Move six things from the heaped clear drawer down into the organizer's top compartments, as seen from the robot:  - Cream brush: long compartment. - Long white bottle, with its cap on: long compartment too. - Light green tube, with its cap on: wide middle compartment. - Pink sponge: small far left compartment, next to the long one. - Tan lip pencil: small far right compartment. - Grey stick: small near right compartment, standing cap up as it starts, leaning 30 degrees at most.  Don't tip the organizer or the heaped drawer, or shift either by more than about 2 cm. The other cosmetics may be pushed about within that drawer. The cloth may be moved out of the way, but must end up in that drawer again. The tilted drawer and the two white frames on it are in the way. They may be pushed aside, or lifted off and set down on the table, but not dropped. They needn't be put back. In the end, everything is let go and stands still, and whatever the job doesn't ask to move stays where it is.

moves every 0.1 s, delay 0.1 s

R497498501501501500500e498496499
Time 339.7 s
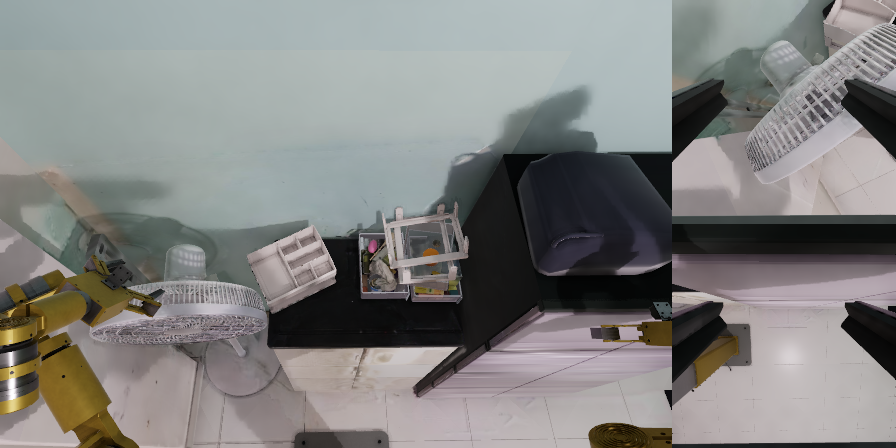C560 R647712311501597526600499501091e695657267 L397710339500584554580532450092e353676306

R491493502501503499500e492485496
R481487506503506498500e483470493
R470483508505508497500e472458492
R458484508506508497500e461450493
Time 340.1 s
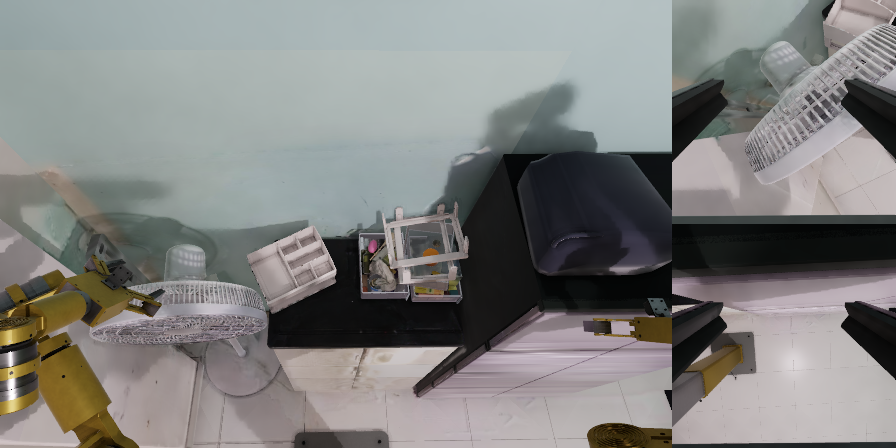C560 R638706315503595532600499493091e688647266 L397710339500584554580532450092e353676306

R447489508505507496500e450448496
R442498505503506495500e441450502
R437509500501504495500e435455507
R439518495499502496500e436465509
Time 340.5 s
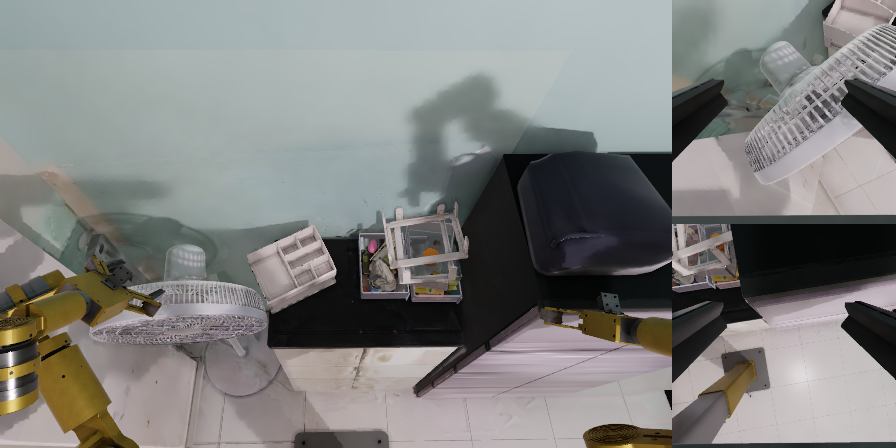C560 R612704317508592539599498485091e668629265 L397710339500584554580532450092e353676306

R447523492498501496500e441474510
R460523491498501497500e452483509
R478517493498500497500e470491506
R493508496e487497504
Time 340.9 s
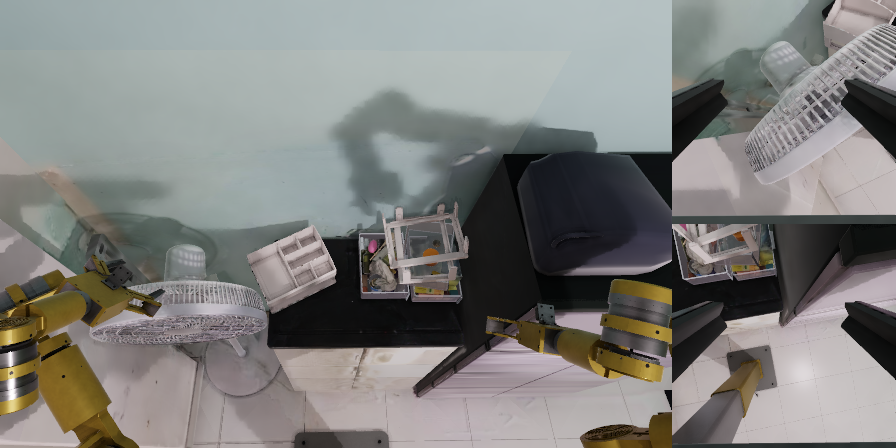C560 R593711314510592537599495484091e650620267 L397710339500584554580532450092e353676306

R501503498
R502502499
R502502499
R502502499
R502502499
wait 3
R498500503e498500503
R491499512500499500500e492501510
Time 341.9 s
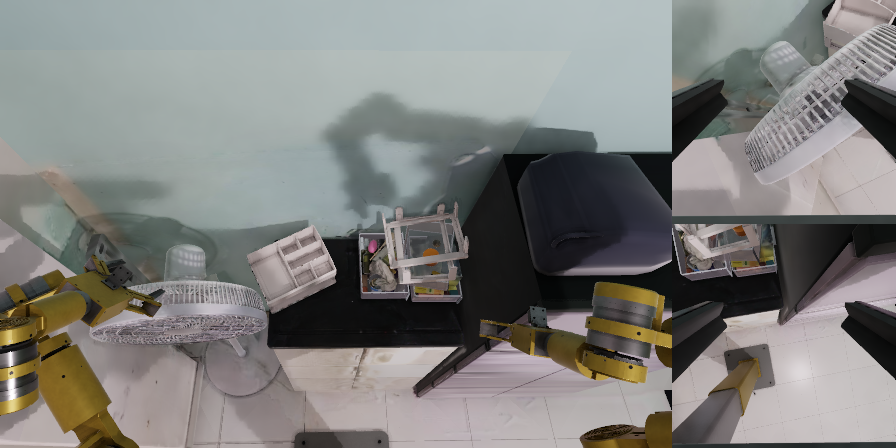C560 R593712313511592536599494484091e646620270 L397710339500584554580532450092e353676306

R481499523500497500500e483502520
R472500533500495499500e474504530
R465503543500495498500e466508538
R459509551500494498500e460513545
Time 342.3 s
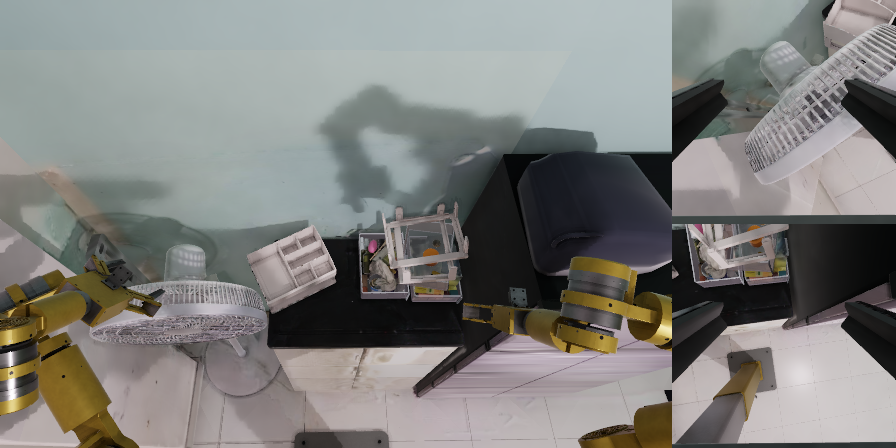C560 R581711327509592538599494490091e637622280 L397710339500584554580532450092e353676306

R455517556499493498500e456520549
R454525560499494497500e452529552
R454534561499495496500e449537552
R455544558499494496500e449546550
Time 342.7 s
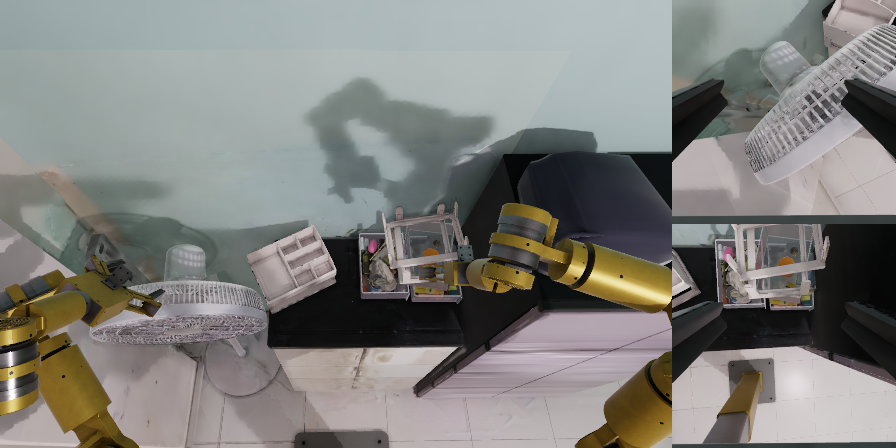C560 R562718353509591540600491499091e619633298 L397710339500584554580532450092e353676306

R459553554499495496500e451553545
R463559547498496496500e452558539
R469563539498496495500e455561531
R475565530497497495500e459561523
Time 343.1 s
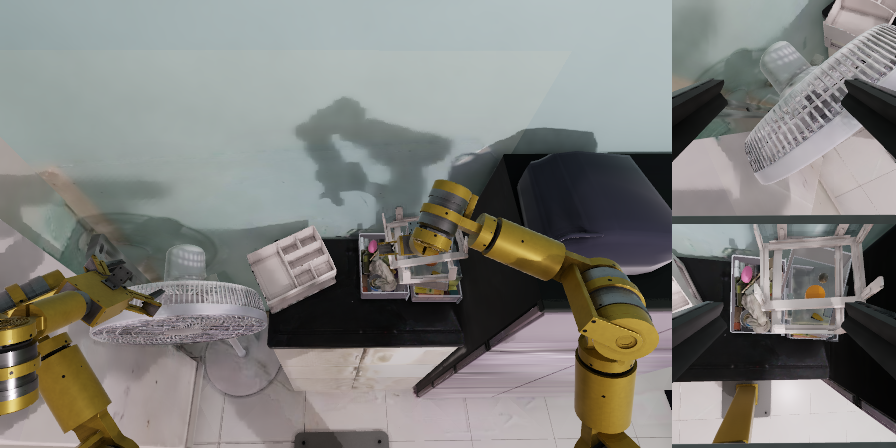C560 R547739375511590541599485506091e600654314 L397710339500584554580532450092e353676306

R481564521497498495500e464558516
R487557514497499495500e470552510
R491549507497499496500e476544505
R494537502498499497500e485532503
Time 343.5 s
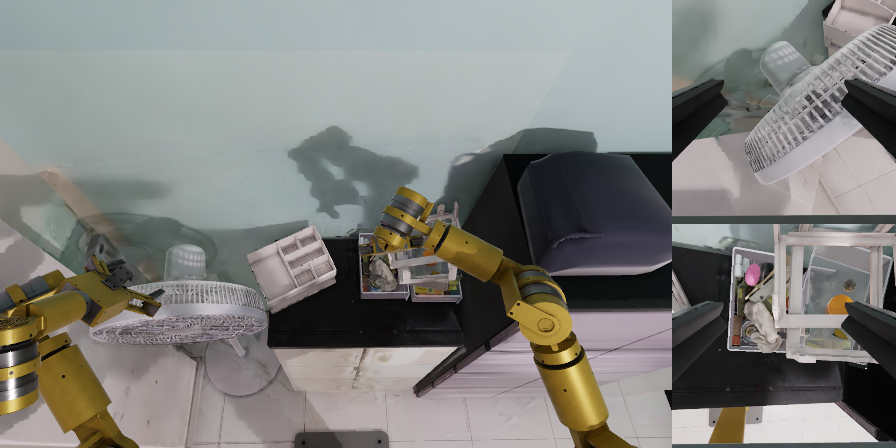C560 R541761382516591539597479508091e587673319 L397710339500584554580532450092e353676306

R497523500e491520501
R498510499e496508500
R500503499
hold
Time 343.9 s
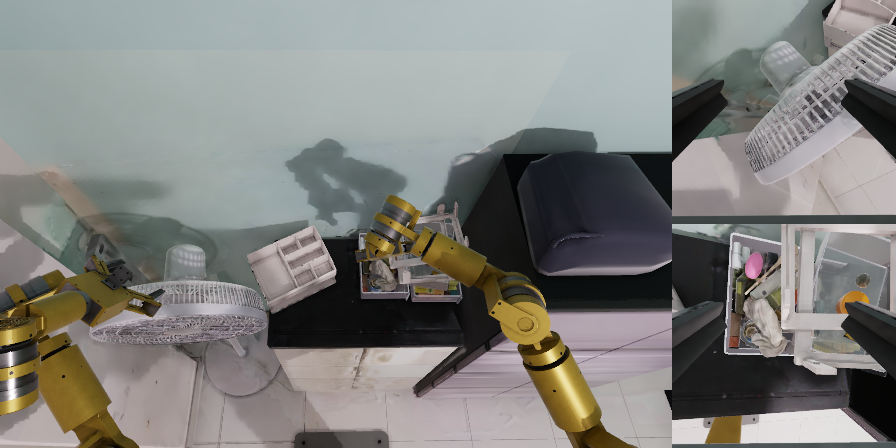C560 R540767382518591538597477509091e584681320 L397710339500584554580532450092e353676306

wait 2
R502509505e500506502
R507527512e503517505
R509532512e505520506
R506519505e503511504
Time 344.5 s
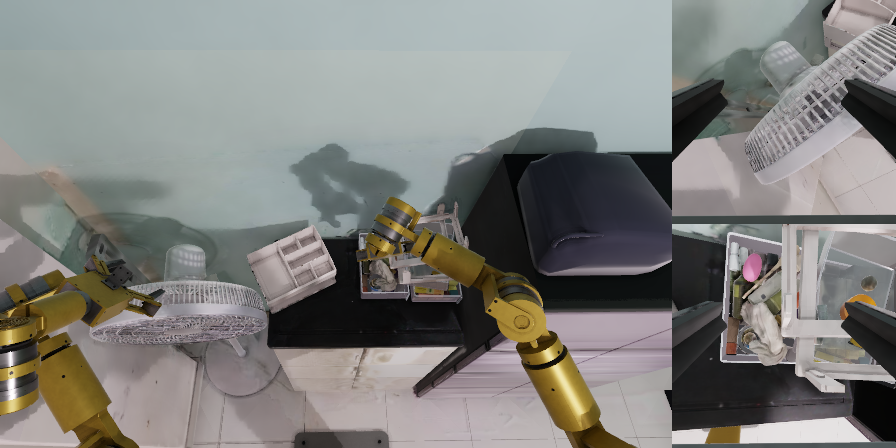C560 R542774386518591538597477509091e585683321 L397710339500584554580532450092e353676306

R502506500
hold
hold
hold
R500500501500500500460
